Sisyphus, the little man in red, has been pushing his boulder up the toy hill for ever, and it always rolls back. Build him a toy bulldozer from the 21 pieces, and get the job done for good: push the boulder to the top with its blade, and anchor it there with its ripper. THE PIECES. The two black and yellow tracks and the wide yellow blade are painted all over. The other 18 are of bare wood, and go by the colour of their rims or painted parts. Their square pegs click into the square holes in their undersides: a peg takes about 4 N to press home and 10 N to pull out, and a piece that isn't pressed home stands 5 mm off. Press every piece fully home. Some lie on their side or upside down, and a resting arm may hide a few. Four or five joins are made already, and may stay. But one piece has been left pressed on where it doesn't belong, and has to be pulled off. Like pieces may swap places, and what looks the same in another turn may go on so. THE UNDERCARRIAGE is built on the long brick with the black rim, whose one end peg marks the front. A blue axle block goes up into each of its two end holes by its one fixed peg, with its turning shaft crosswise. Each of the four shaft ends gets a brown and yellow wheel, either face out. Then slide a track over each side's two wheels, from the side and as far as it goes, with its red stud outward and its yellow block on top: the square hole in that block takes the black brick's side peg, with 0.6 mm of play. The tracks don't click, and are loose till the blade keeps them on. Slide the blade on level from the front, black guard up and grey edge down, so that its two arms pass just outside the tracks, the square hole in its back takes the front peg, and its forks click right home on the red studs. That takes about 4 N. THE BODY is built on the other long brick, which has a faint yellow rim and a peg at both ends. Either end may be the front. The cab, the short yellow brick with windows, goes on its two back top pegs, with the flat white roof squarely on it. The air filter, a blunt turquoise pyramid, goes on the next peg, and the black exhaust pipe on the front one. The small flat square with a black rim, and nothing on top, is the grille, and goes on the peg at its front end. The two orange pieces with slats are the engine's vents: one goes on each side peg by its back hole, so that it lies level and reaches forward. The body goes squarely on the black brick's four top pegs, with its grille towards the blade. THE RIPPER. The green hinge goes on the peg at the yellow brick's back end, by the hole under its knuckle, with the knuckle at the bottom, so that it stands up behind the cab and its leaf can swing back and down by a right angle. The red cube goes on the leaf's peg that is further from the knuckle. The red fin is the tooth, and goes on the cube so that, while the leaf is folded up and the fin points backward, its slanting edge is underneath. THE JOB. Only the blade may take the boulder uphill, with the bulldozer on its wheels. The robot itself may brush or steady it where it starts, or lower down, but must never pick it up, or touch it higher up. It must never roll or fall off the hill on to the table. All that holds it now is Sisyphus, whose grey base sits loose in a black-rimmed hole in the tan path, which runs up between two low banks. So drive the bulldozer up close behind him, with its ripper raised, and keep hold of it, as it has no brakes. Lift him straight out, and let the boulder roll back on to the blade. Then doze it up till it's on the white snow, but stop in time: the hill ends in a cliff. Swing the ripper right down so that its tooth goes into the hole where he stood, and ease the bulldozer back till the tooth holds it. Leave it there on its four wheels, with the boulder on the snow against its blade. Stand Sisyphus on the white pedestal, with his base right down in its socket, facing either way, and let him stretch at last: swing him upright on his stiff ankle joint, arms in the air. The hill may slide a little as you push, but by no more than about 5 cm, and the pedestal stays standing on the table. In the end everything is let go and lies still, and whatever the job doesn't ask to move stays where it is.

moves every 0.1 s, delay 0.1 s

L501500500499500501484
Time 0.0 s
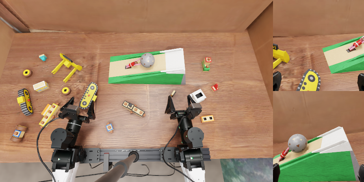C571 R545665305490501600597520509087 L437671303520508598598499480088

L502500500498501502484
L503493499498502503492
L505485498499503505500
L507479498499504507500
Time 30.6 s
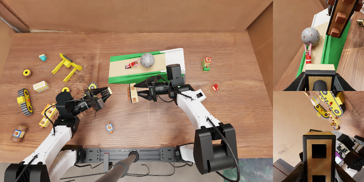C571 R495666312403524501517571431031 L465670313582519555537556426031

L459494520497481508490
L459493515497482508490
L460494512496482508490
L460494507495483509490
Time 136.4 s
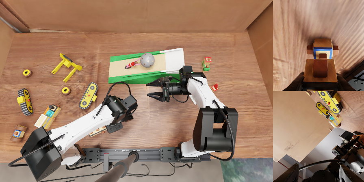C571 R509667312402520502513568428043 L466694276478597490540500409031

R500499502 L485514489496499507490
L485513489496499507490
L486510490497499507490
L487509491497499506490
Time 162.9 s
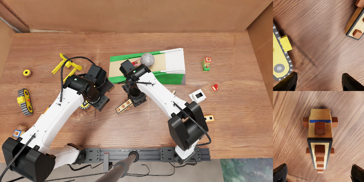C571 R491691308481598490553502415070 L454682302505600505579499439051

R496521494498499498500
R497519495498500498500
R497517495
R497517495498500497500
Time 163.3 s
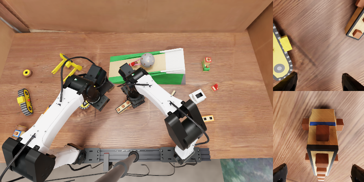C571 R489695308480598491554503416070 L454682302505600505579499439051

R498514495497500497500
R499514496498500497500
R498515496
R498516496
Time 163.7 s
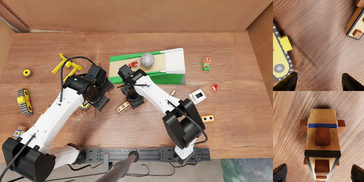C571 R489698307481598490554502416070 L454682302505600505579499439051

R498516495498500497500
R500513496498501497500
R500510496
R500508497
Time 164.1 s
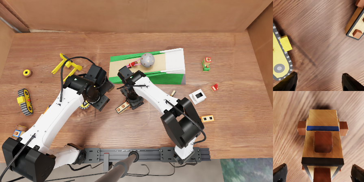C571 R488700307481598490554502416070 L454682302505600505579499439051

R500508497
R500508497
R500508497
R499507497
R499507497
R500506498
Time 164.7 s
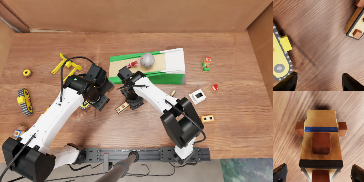C571 R488701306481598490554501416070 L454682302505600505579499439052

R500505499
R500505499
R500505499
R500505499
R500505499
R500503499
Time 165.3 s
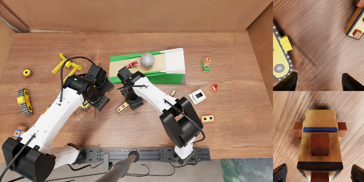C571 R488702306482598489554500416070 L454682302505600505579499439052

hold
hold
hold
R500500500500500500460
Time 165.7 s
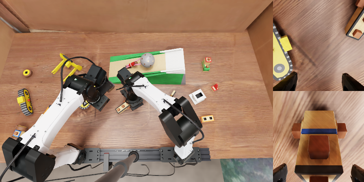C571 R488702306483598489554500416070 L454682302505600505579499439052

R500500500500499500460
R500500500500499500460
R500500500500499500468
R500500500500500500469
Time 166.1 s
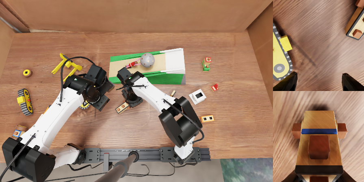C571 R488702306483598489554500416031 L454682302505600505579499439052

R500500500500500500469
hold
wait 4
L497498507501498500520
L494496513502496500520
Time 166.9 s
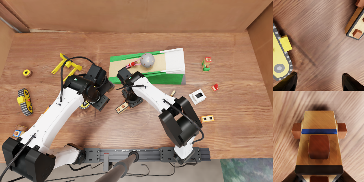C571 R488702306483598489554500416031 L454682302505600505580499439057

L487497521502492500510
L482497528502490500500
L476499534501487500500
L472501536500487501500
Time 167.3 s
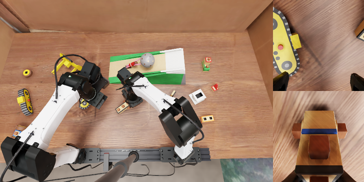C571 R488702306483598489554500416031 L448681306504600505585499448071

L478501529500490501500
L477502528501490501500
L473502528501489501500
L470503529501489501500
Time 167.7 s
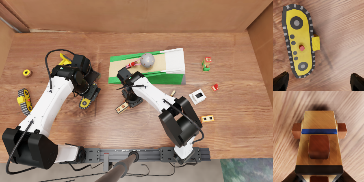C571 R488702306483598489554500416031 L439682313503600504592499460071

L468504529501489501500
L465505529501489501500
L467505527501490501500
L465506525501490501500
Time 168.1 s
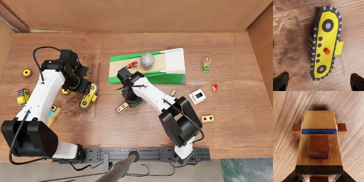C571 R488702306483598489554500416031 L428684319502600503597499475071

L463506524501489502500
L464506523501490502500
L462507521501490502500
L460508520501490502500
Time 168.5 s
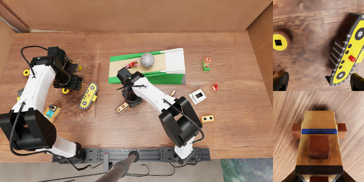C571 R488702306483598489554500416031 L417686323501600502599499488071

L461508518501490502500
L462509516501491502500
L466509514501493501500
L469509514501494501500
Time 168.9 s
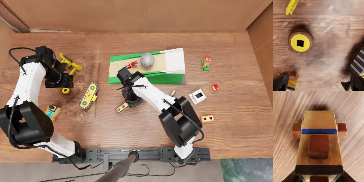C571 R488702306483598489554500416031 L405689325501600501600499501071

L480506513501497501500
L487509512501499501500
L490512511501500501500
L489514509500499501500
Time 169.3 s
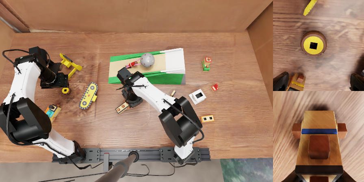C571 R488702306483598489554500416031 L399691326501600502600499507071

L491516506
L493514505
L496515503
L497517501
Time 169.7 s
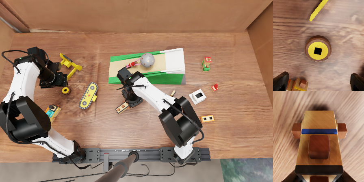C571 R488702306483598489554500416031 L397692327500600503600499509071

L498520499497501500500
L498519499496501500500
L498516499496501500500
L498515499496501500500
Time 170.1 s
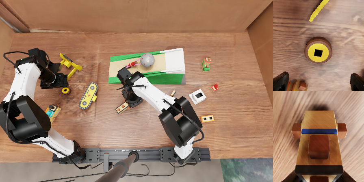C571 R488702306483598489554500416031 L397694327500600503600499509071

L498514499497501500500
L498513500497501500500
L498513500497501500500
L498512501
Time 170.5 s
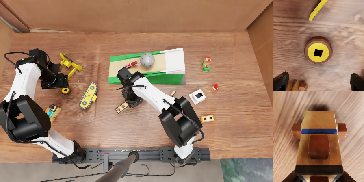C571 R488702306483598489554500416031 L397695327500600502600499509071

L498512501
L498512501
L498512501
L498512501
L498509501
L498504501
hold
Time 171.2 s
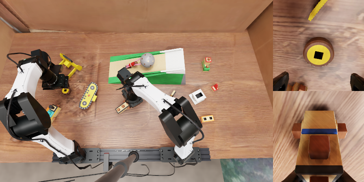C571 R488702306483598489554500416031 L397698326501600500600499509071

hold
hold
hold
hold
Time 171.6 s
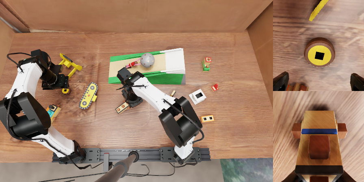C571 R488702306483598489554500416031 L396698326500600500600500508071

L500503501500502500500
L500506501500504500500
L500510500500507500500
L501513497500509500500
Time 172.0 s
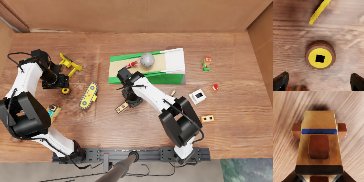C571 R488702306483598489554500416031 L396699328500600501600500506071

L502519495499512499500
L502521494498513499500
L502516495498511499500
L503514495498507499500
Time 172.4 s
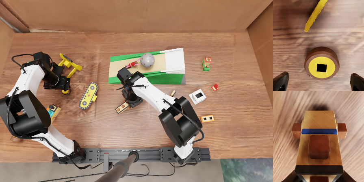C571 R488702306483598489554500416031 L396704328500600502600500495071

L502513496499504499500
L502513496
L503510495
L503509495
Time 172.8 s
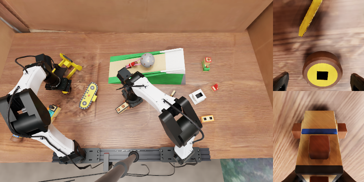C571 R488702306483598489554500416031 L395707328500600502600500491071

L503509496
L503511496
L503512496
L503509495
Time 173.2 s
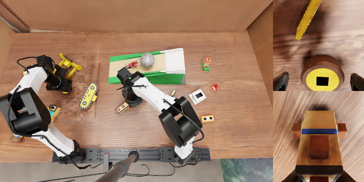C571 R488702306483598489554500416031 L395710328500600502600500490071

L503505495
L503503496
L503502496
L503502496
L503502497
L502502497
L502502497
L503502497
L503502497
L502502497
L502502497
L502502497
L502502497
L503503495498502499500
L504505493498503499500
L504504494498503499500
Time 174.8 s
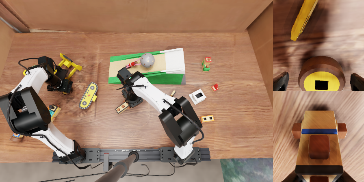C571 R488702306483598489554500416031 L396711327500600501599500490071

L503503496
L501499501
L500498503501501500500
L500498503
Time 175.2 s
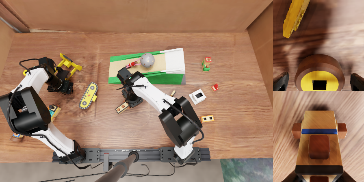C571 R488702306483598489554500416031 L396712326501600500599499488071

L500497503
L500497503
L500497503
L500497503
L500497503
L500497503
L500497503
L500497503
L500497502
L500497502
L500497502
L500497502
L500497502501500501460
L500497502501500501460
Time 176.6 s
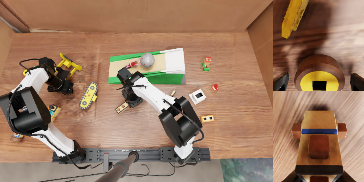C571 R488702306483598489554500416031 L396712326501600500599499487061

L500497502501500500460
L500497502501500500460
L500497502501500500460
L500497502
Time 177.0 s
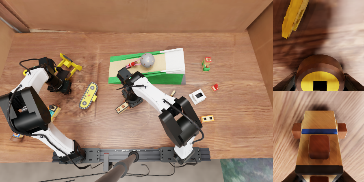C571 R488702306483598489554500416031 L396712326501600500599499487051

L500497502
L500497502
L500497502
L499497502
L499497502
L499498502
L500498502
L500498502
L500498502
L500498502
L500498502
L499498502
L499498501
L500498501
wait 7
R497492503502499502490 L498491504502500501490
R495485506503499503490 L497483508504500502490
R495478506504499503490 L497477509505500502490
R493472508505499504490 L498474506504500502490
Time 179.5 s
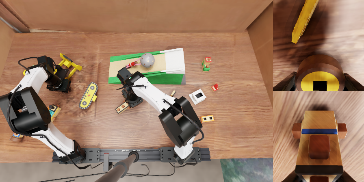C571 R488702306483598489554500416031 L395710328500600502599501487051

R493465509505497505490 L503473502503501501490
R492460509506495507490 L507473500503502501490
R494465508506490509490 L519473498505507502490
R496470506506487510490 L530473497507511502490
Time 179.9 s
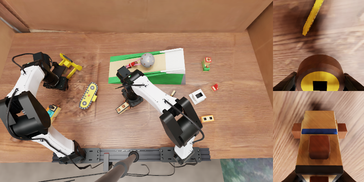C571 R489699305485598487556498417031 L396702329498600506599502487051

R496475505506487510490 L531480493505511502490
R497477504505487510490 L534488484503513501490
R500480502504486510490 L535494480502514501490
R501482501504487510490 L531497482502513501490
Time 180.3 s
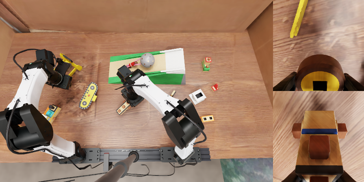C571 R488697305482598487566502425031 L405692329497599515597507476051

R502483499504486510490 L532494483504514502490
R503484498504484511490 L534494480505515502490
R502484499503486510490 L528498481503512501490
R501483500504485511490 L528497481504513502490
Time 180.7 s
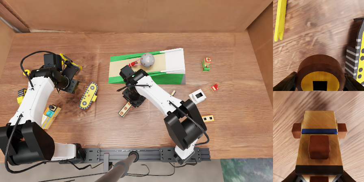C571 R490697304480597485576506435031 L416687325497597524592512463051

R500483500505483512490 L531498479505515502490
R500483500504486511490 L526502479503513502490
R500482501505485512490 L525500479504513501490
R500482501506482513490 L527502476505515502490
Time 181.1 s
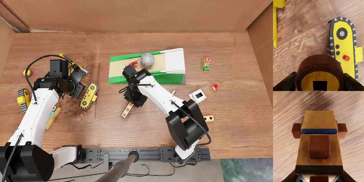C571 R491697303477596482584510447031 L425682321500594533586517452051

R501482500507480515490 L533503471506518502490
R500482499508478516490 L533501470508519502490
R499482499508477516490 L531505471508519502490
R499481499509477517490 L530509472507519502490
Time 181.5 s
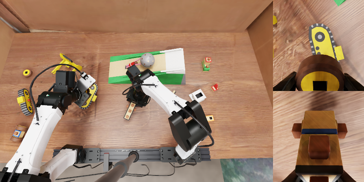C571 R493696302473594480591519463031 L435678314505590544576525440051

R499481500509477517490 L530513480507518502490
R499481500510477517490 L531516487507518502490
R499481500510477518490 L531517490506518502490
R499481499511478518490 L531519489506518502490
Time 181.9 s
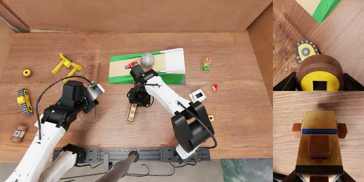C571 R494696301467592478594530485031 L446677310516582555563534430051

R499481499511478518490 L531518488507518502490
R498480499512478518490 L531517487507518501490
R498480500512478519490 L530517485507518502490
R498480500512478519490 L530517483507518502490
